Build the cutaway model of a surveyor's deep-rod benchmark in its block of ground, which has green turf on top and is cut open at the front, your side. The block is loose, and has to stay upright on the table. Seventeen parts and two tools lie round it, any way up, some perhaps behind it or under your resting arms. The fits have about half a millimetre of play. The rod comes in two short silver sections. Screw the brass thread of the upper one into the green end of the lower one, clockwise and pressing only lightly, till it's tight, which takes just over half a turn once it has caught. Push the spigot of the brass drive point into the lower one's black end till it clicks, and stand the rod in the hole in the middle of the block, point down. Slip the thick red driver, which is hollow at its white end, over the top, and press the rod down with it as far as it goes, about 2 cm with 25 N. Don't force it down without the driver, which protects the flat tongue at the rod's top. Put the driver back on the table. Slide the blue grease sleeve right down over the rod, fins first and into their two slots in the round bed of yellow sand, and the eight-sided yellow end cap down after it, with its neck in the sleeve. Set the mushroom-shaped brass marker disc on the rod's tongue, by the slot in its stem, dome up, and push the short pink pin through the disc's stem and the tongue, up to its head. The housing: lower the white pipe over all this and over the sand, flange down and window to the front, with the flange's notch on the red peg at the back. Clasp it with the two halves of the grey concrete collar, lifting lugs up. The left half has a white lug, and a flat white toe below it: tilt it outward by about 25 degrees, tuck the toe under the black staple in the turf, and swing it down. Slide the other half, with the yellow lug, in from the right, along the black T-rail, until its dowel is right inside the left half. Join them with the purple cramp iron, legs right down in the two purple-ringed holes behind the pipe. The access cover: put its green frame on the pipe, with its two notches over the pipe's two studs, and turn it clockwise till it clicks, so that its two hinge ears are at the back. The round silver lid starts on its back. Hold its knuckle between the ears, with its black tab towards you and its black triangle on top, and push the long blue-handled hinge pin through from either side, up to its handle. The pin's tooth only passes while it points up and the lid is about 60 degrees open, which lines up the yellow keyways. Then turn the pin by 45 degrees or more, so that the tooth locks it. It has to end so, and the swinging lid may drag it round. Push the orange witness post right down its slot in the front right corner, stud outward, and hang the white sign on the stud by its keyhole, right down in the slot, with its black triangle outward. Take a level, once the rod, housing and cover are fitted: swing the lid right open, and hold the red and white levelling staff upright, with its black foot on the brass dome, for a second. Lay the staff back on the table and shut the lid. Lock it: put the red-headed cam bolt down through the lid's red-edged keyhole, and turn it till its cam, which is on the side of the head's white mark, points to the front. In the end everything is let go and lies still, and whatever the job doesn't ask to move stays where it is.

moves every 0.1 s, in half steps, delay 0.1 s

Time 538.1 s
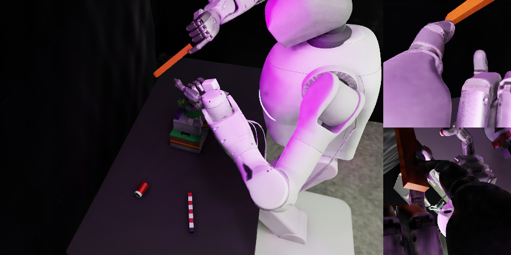C546 R496653489431563465515560578006e591621573 L485674474431457559523563574038e554681361

L504504495
L504506495
L502506494
L501504496
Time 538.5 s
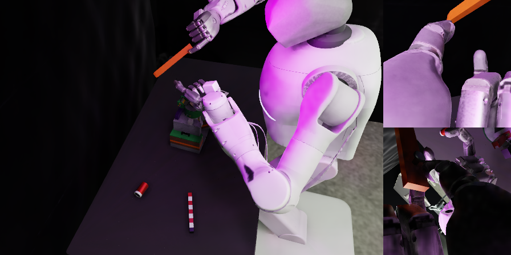C546 R496653489431563465515560578006e591621573 L486676473431457559523563574038e555680360

L503504497
L504506495
L504506495
hold
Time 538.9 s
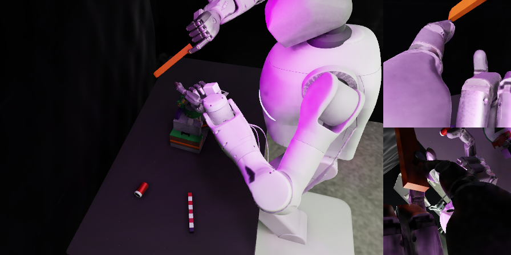C546 R496653489431563465515560578006e591621573 L486677472431457559523563574038e555680359

hold
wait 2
L503510493499500502500e505496491
L512538468493498506500e517480468
L529570436488498510500e530458443
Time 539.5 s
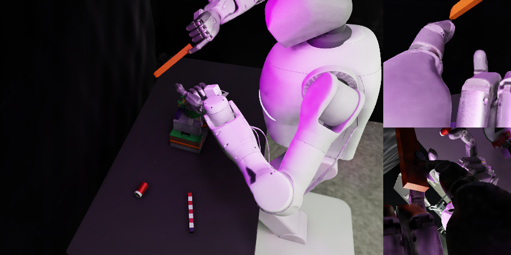C546 R496653489431563465515560578006e591621573 L487679470432456559522564573038e557678356

L548588413482502513500e541438426
L566594399481506512500e546420423
L580584396481510512500e545410432
L586568404482514508500e540410447
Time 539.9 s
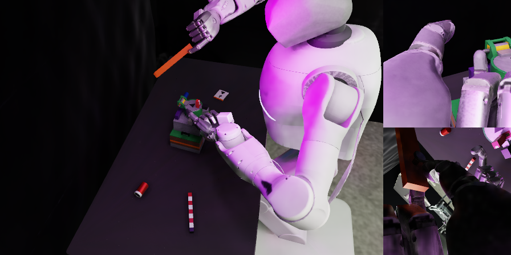C546 R496653489431563465515560578006e591621573 L499697452438458566518574564038e565665343

L577548422488512504500e529424464
L548526452493508502500e516452480
L518510481e507482494
L501502496
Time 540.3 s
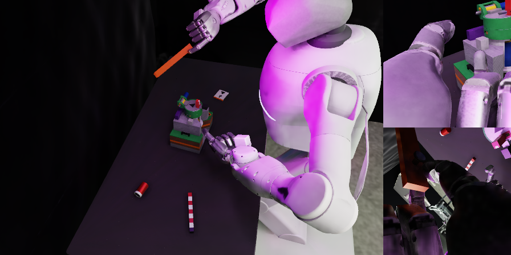C546 R496653489431563465515560578006e591621573 L512705438444461573520580557038e570652335

hold
hold
hold
L502510511498502499500e496512505
L510536542496506500500e487546518
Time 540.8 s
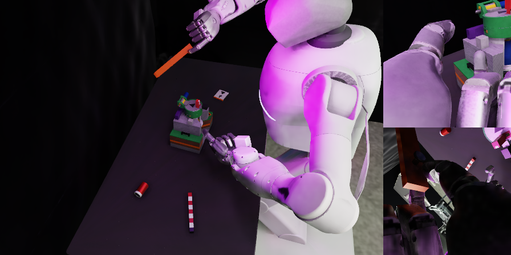C546 R496653489431563465515560578006e591621573 L512706438445462574520580557038e570654336

L520562583490514503500e471582538
L532572617487520506500e458596559
L539566633486524510500e451592573
L539550622487524512500e453572572
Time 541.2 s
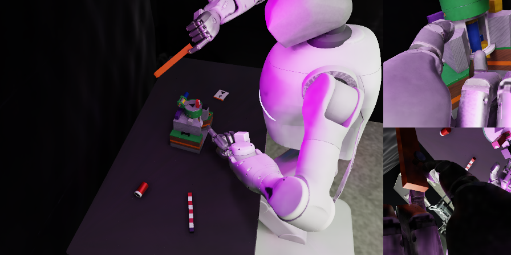C546 R496653489431563465515560578006e591621573 L518719457455467583524585547038e564667344

L530526580492516510500e468542550
L511508532497506503500e488514521
L500502504
hold
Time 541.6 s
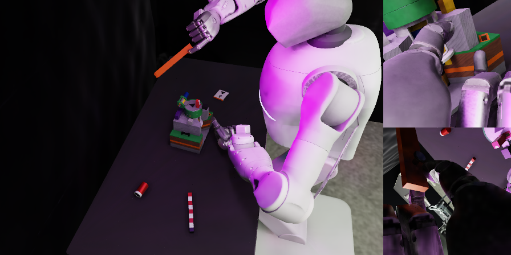C546 R496653489431563465515560578006e591621573 L522724471465469588523588540038e558676353

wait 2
R498502506501502496496e500500500
R495510519501510487496e504500501
R495520535498520476496e511502504
R501528548498528465496e517504506
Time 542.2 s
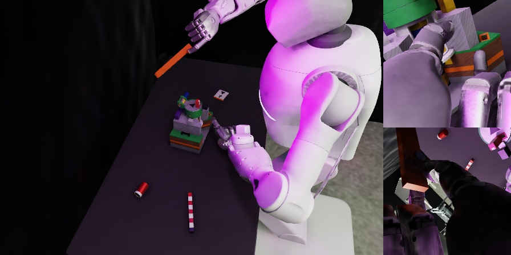C546 R495655492433568469524559577006e592622574 L522724471465469588523589540038e558676353

R512534554497530456496e521504508
R524536554496530449496e522504509
R536536550495528447496e523506507
R548532542493524446496e523506507
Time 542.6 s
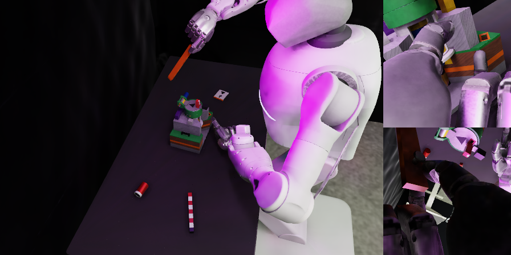C546 R499663503455587480559546567006e596623575 L522724471465469588523589540038e558676353

R554526531492518448496e521504506
R553518523491514456496e519504505
R544510515493510467496e516504504
R528504506495504479496e507502503
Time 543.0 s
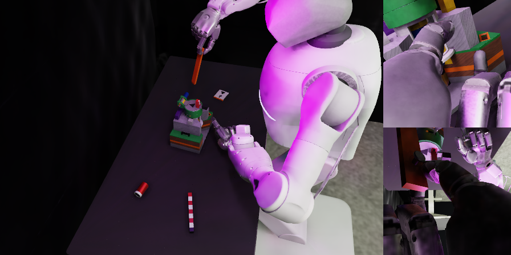C546 R510668510486597479580524555006e600623577 L522724471465469588523589540038e558676353

R510502502497500492496e502500501
hold
hold
hold
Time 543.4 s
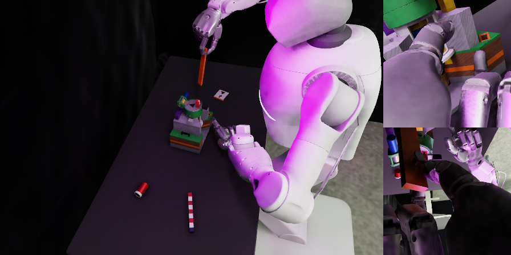C546 R512668510492597477582520554006e600624577 L522724471465469588523589540038e558676353

hold
R499520474501502492496e478502496
R505570419500506472496e432514483
R523606378500506460496e402530471
R532588399502502467496e423532473
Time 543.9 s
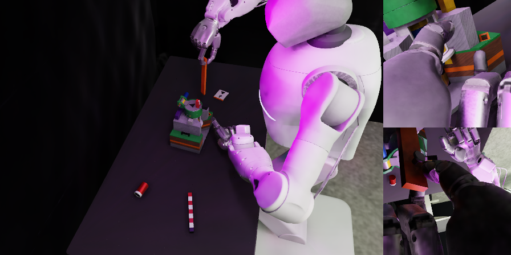C546 R513678499504597477585509551006e593625575 L522724471465469588523589540038e558676353

R517538455501500485496e466516487
R504508491
hold
hold
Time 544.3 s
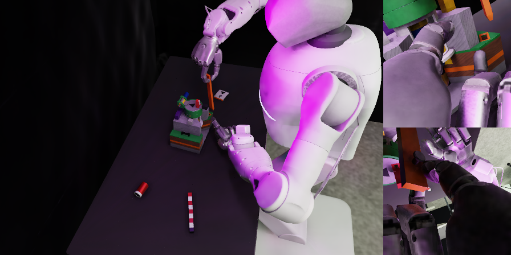C546 R516686490514596478586500551006e585629572 L522724471465469588523589540038e558676353

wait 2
R501508496503506508496
R503518493508512514496
R505522491509514516496
R506522490507514515496
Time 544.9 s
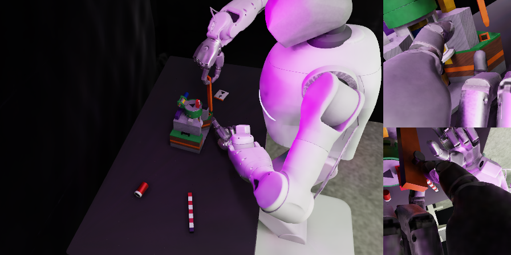C546 R517688489506598481589504546006e586630573 L522724471465469588523589540038e558676353

R503514493505508510496
R501512498
R499514502
R500516500
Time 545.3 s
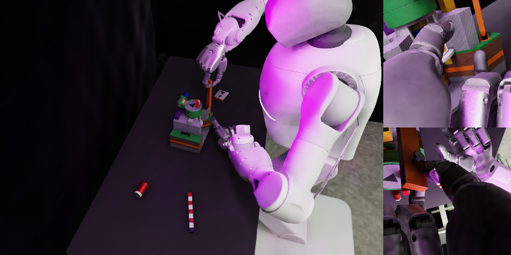C546 R517692488499599483591508541006e587631573 L522724471465469588523589540038e558676353

R500516500
R500516500
R500516500
R500514500
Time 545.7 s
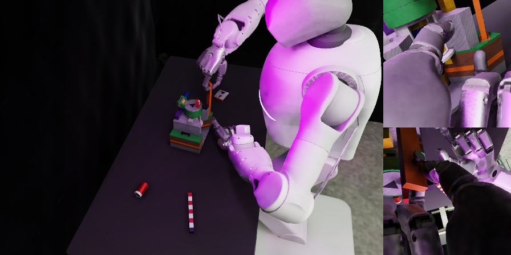C546 R517695488499599483591508542006e586632573 L522724471465469588523589540038e558676353

R500512500
R500512500
R500512500
R500510500
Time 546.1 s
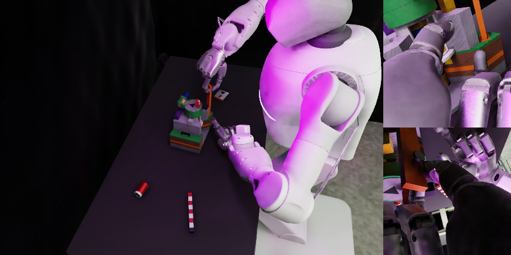C546 R517697487499599483591508542006e586633573 L522724471465469588523589540038e558676353

R500508500
R500508500
R500508500
R500506500
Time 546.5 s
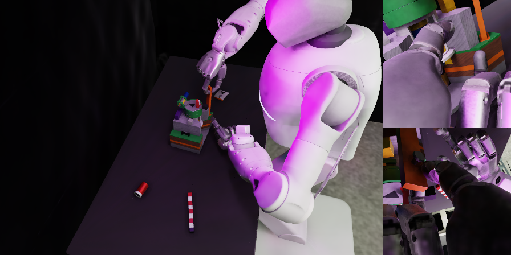C546 R517699487499599483591508542006e585633572 L522724471465469588523589540038e558676353

R500506500
R500506500
R500506500
R500508500
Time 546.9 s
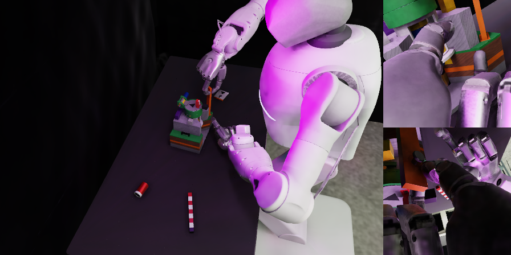C546 R517700487499599483591508542006e585634572 L522724471465469588523589540038e558676353

R500508500
R500508500
R500508500
R500506500
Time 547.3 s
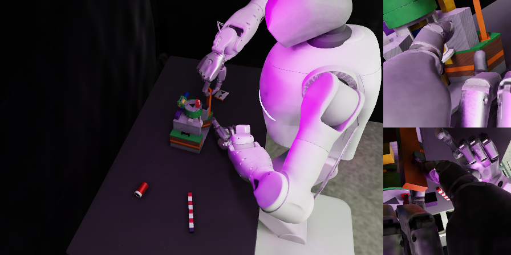C546 R517702487499599483591508542006e585634572 L522724471465469588523589540038e558676353

hold
hold
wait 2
R500500500500500500514
R500500500500500500506
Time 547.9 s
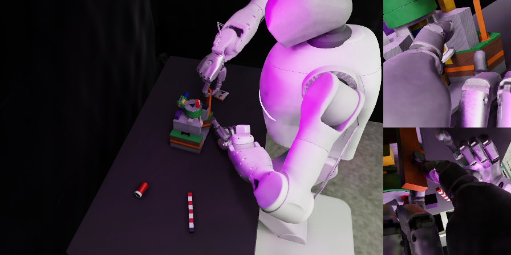C546 R517702487499599483591508542006e585635572 L522724471465469588523589540038e558676353

hold
hold
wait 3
R500500500500500500513
R500500500500500500513
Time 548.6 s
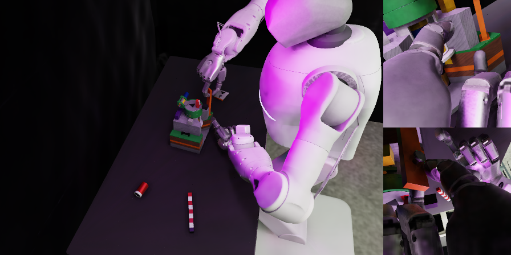C546 R517702487499599483591508542012e585635572 L522724471465469588523589540038e558676353

R500500500500500500507
hold
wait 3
R500498500
R499486502500500500540
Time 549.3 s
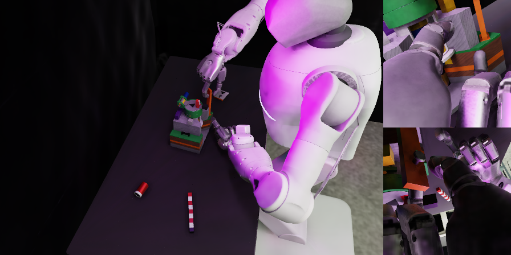C546 R517702487499599483591508542019e585634572 L522724471465469588523589540038e558676353

R501476503500500500540
R501472503500500500528
R501472503500500500511
R501480503500500500506
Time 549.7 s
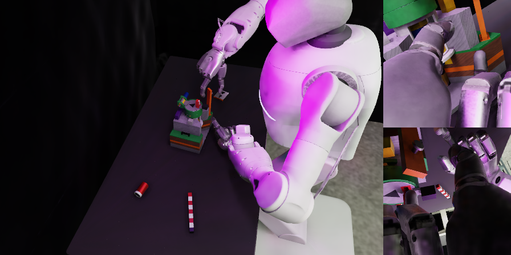C546 R517698488499599483591508541064e586633573 L522724471465469588523589540038e558676353

R499492502
hold
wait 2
R498486516494510498500e521506508
R493462551485532494500e560516523
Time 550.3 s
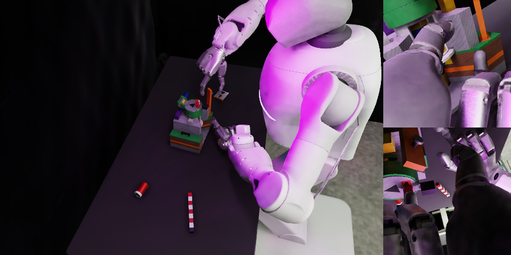C546 R517695489499598482591509540067e588633573 L522724471465469588523589540038e558676353

R494462562485536494500e568514524
R498482533494518498500e536506512
R502496507
hold
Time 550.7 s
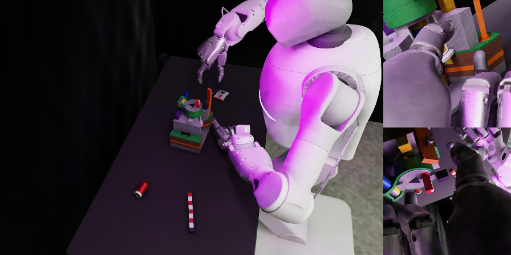C546 R517690497497597476597508523067e597635577 L522724471465469588523589540038e558676353

hold
hold
R498512510498504499500e506504502
R493544536493518497500e521512506
R495584569489536496500e540520509
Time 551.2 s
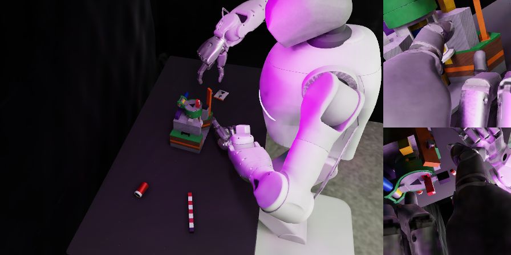C546 R516692499497597474598508520067e599636577 L522724471465469588523589540038e558676353

R508616602488550493500e556522511
R531638627490558492500e567520509
R558648644495560492500e571514506
R587640647501558492500e570504503
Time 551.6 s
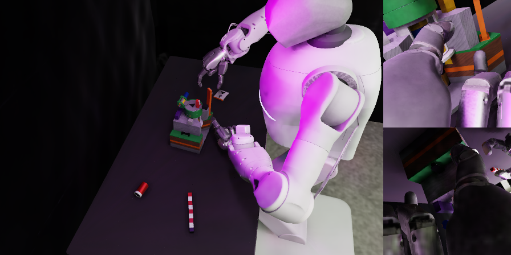C546 R520718522491595469598504481067e610639579 L522724471465469588523589540038e558676353

R601618635505552491500e562498500
R594586607507540492500e546494498
R563548565506522496500e526494499
R523516524503508499500e511498500
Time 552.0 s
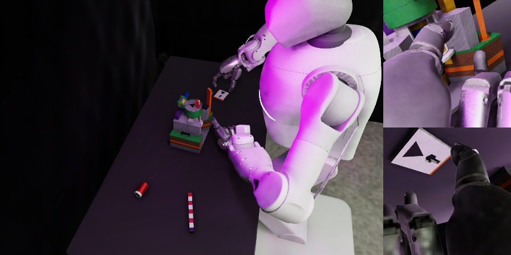C546 R541741548486596477586500449067e621639579 L522724471465469588523589540038e558676353

R503502503
hold
hold
hold
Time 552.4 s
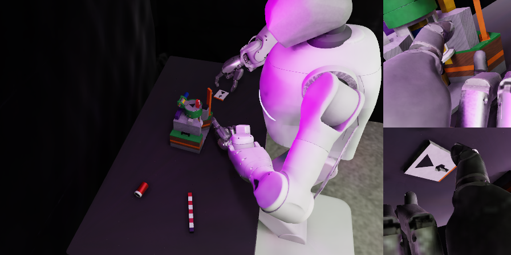C546 R541741549486596477585500448067e622639579 L522724471465469588523589540038e558676353

R494506498497500497500
R489514496495500492500
R490516494496500494500
R492516493
R498510495
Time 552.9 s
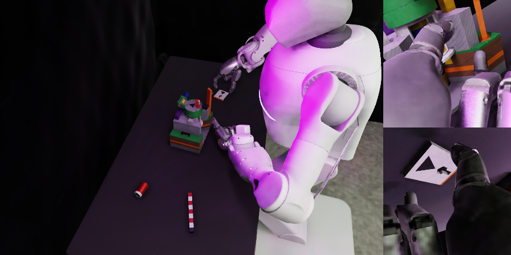C546 R539744548490596475585495448067e619641579 L522724471465469588523589540038e558676353

R497510497
R495514496
R495512496
R498506499500500500495
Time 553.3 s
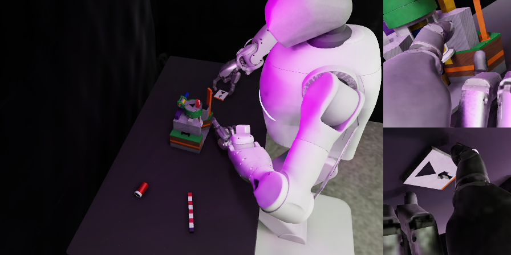C546 R538746547490596475585495448067e617642579 L522724471465469588523589540038e558676353

R500504500500500500495
R501504498500500500492
R501504498500500500492
R500504500500500500492
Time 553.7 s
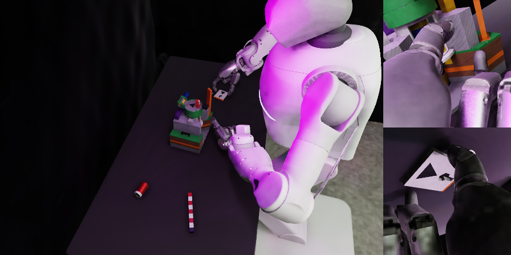C546 R538747547489596475585496448057e616643579 L522724471465469588523589540038e558676353

R503504499500500500492
R503502499499500497492
R504502500499500497492
R504504500501500498492
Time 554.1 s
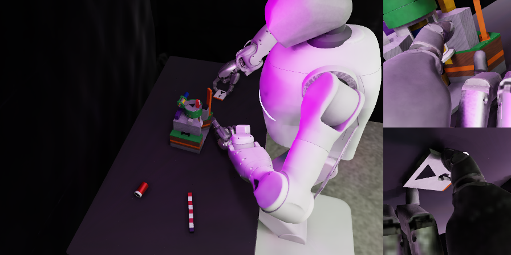C546 R537747547489596475585496448047e616643579 L522724471465469588523589540038e558676353

R503502499501500498492
R503502499498500499495
R504502500498500499495
R504490500501500498506
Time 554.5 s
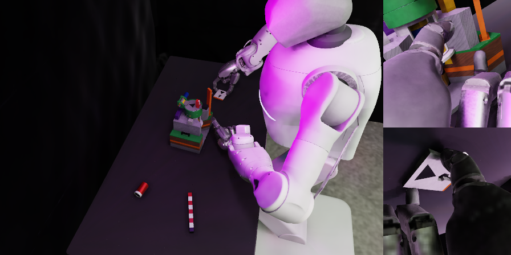C546 R537747547489596474585496448046e616643579 L522724471465469588523589540038e558676353

R503478499
R497472501
R497470503
R497480503
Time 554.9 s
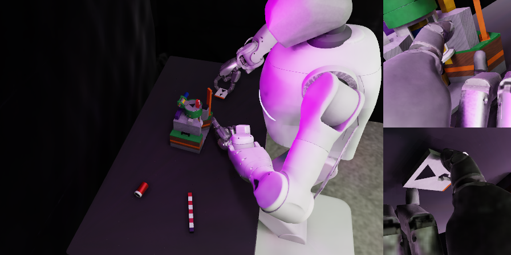C546 R539742547491596475585495448046e619641579 L522724471465469588523589540038e558676353

R497492503
R497496501
R497496501
R496498500
R496498499
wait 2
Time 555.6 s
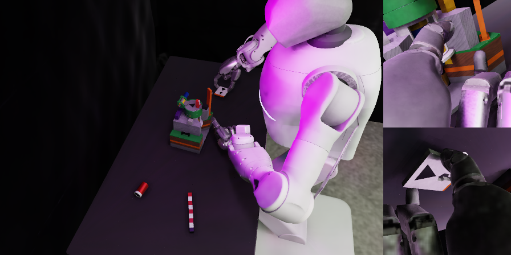C546 R538741547490596475585495448046e620640579 L522724471465469588523589540038e558676353

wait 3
R492492493495498502500e500500500
R470472467482492508500e498504499
R446442439468486516500e494508500
R433414419459482523500e494510500
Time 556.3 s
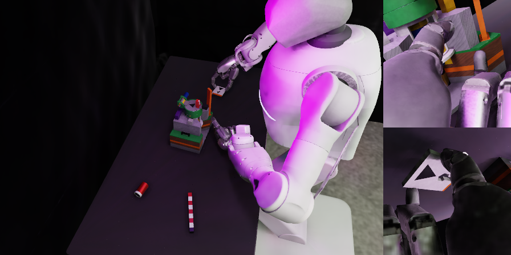C546 R533736542487593465588495452046e619641579 L522724471465469588523589540038e558676353

R428388413453480529500e492512499
R435374417452478531500e494512500
R447372433456480530500e494512498
R465392450465484525500e496510499
